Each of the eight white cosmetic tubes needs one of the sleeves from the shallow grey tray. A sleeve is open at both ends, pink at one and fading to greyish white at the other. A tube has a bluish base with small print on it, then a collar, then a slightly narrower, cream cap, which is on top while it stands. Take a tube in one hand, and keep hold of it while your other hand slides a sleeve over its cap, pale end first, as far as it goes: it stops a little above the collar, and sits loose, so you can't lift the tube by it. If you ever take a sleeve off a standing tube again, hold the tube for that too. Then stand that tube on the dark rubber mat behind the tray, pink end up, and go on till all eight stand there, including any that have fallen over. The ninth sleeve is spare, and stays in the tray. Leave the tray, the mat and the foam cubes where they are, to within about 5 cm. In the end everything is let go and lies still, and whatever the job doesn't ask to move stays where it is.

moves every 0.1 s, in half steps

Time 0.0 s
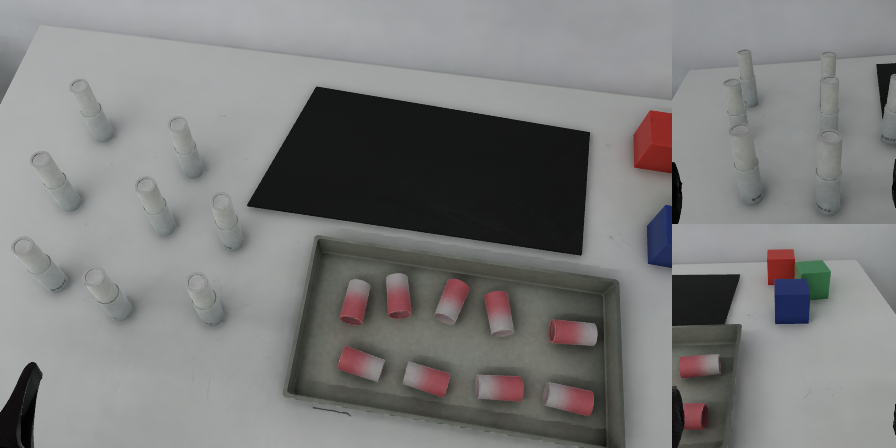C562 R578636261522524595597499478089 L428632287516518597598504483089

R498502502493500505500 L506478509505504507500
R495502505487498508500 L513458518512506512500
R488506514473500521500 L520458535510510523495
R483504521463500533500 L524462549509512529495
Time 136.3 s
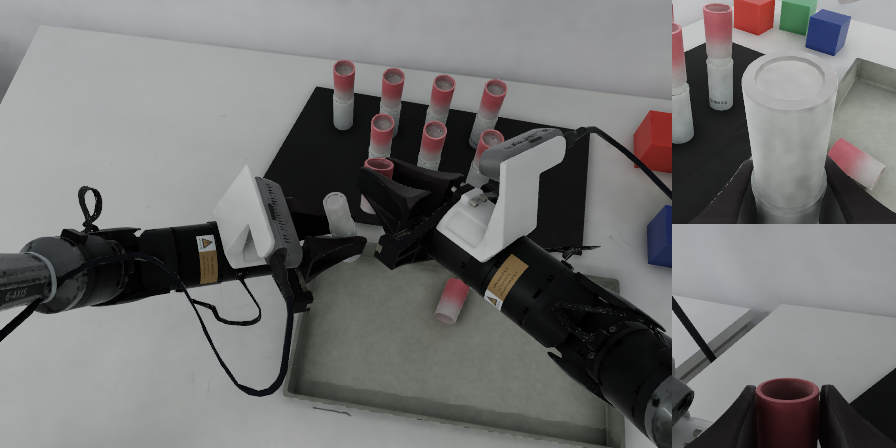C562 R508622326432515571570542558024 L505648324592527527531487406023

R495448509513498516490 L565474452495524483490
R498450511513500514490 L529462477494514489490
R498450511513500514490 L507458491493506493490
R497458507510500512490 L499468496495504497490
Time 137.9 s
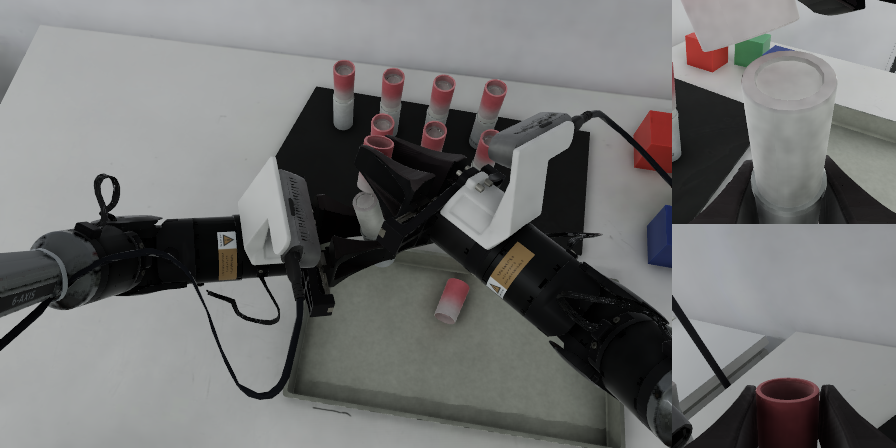C562 R508616328430506571567543561024 L513640319596520517520484403023

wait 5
R499506494498500502490
R498510488499500504490
R498514486
R496518487
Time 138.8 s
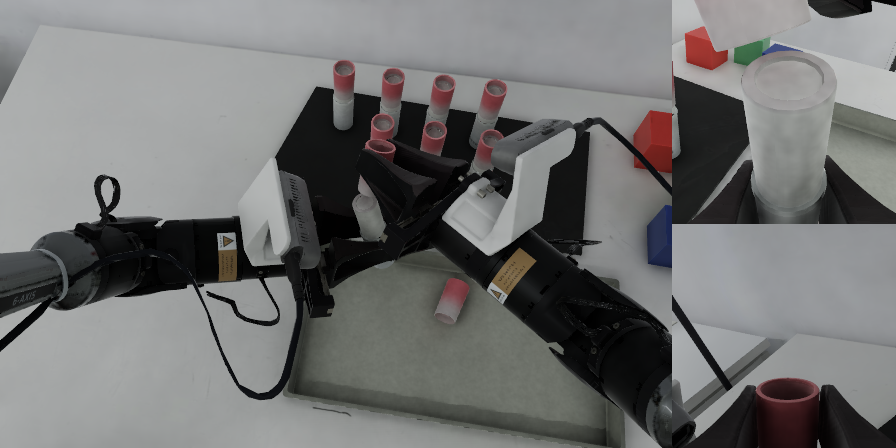C562 R508616327431505572566544561024 L513640319596520517520484403023

R489516494
R484514499
R483512497
R485510494
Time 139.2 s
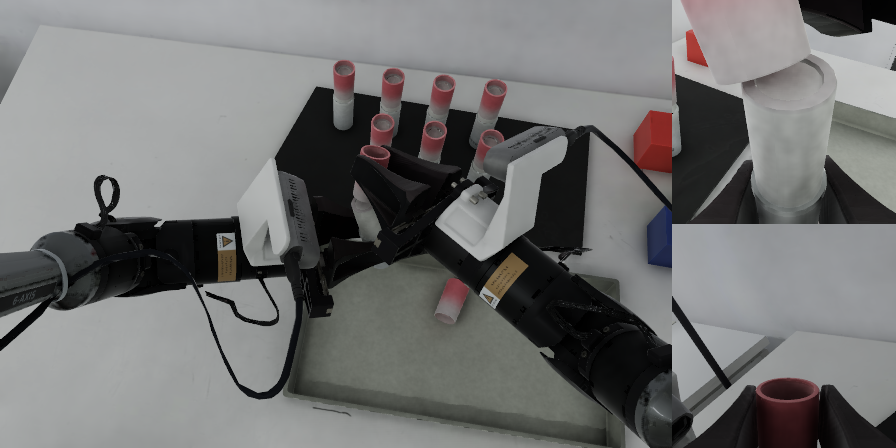C562 R507618327431505572566544560024 L513640319596521517520484403023

R495504485
R504500475
R499500470
R489500471 L502496500
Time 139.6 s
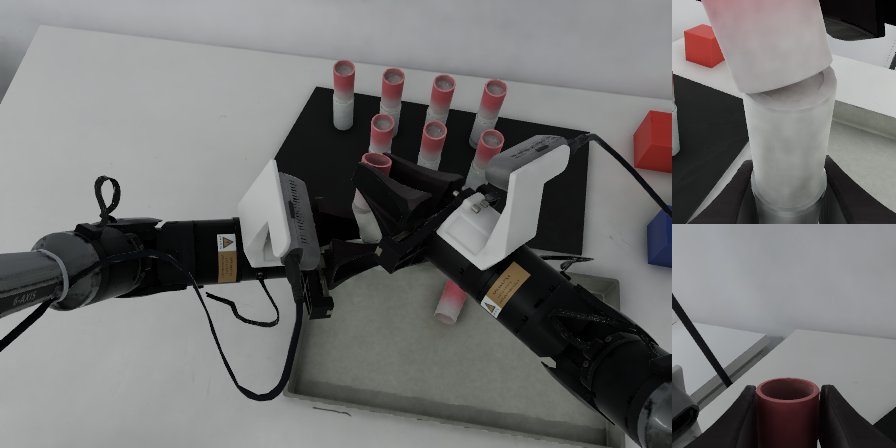C562 R507619325431505572566545560024 L513640319596521516520484403023

R476502478502498498490 L500496502
R465506486503498495490 L498498502
R462504480510496488490 L500496502
R461504472515494481490
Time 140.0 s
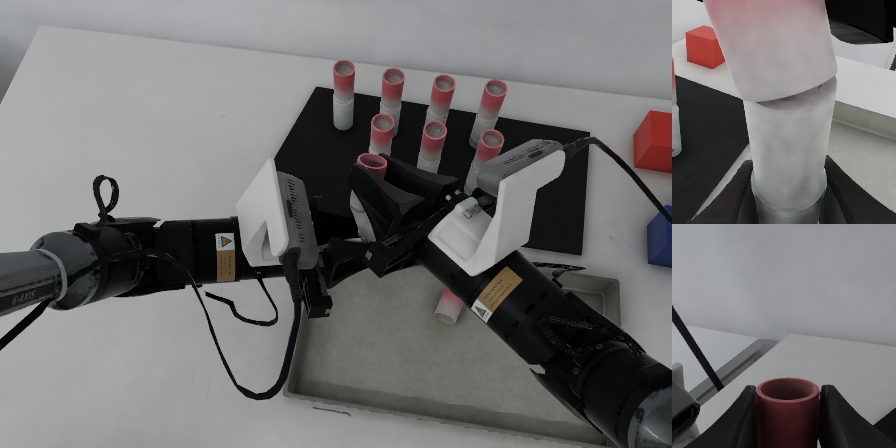C562 R506618325434505575570540560024 L512640319596520517520484403023

R464504468522492474490
R469504461528490471490
R472506464529488467490
R477508470530488464490
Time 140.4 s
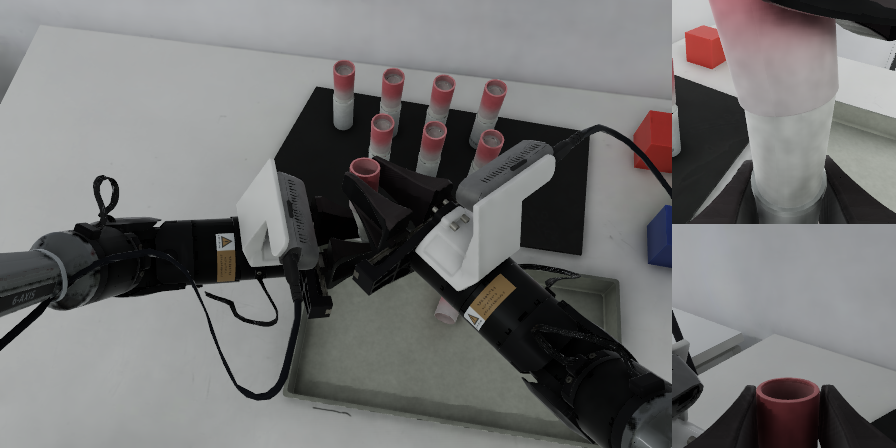C562 R505618324434504575574521564024 L512640319596520517520484403023

R480512475529490467490
R486514480527490467490
R491520483522492474490
R496524489515492481490
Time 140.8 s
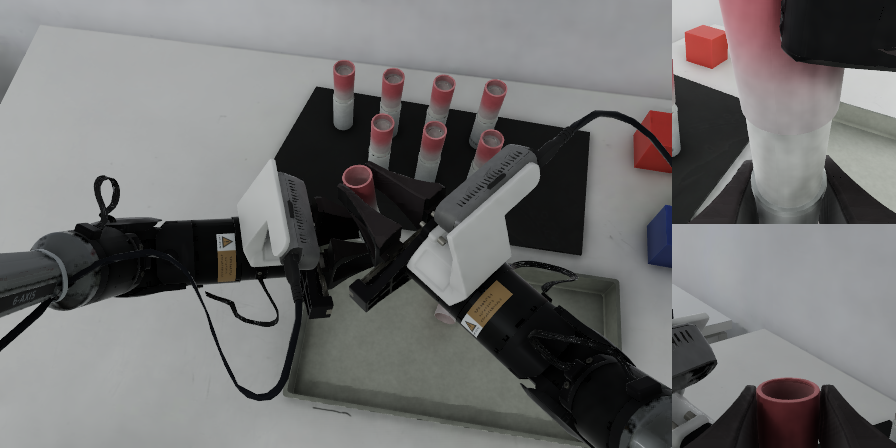C562 R504619322432503574573497568024 L513640319596521517520484403023

R498532490508494488509
R503538491501496494500
R502536489
R500532490
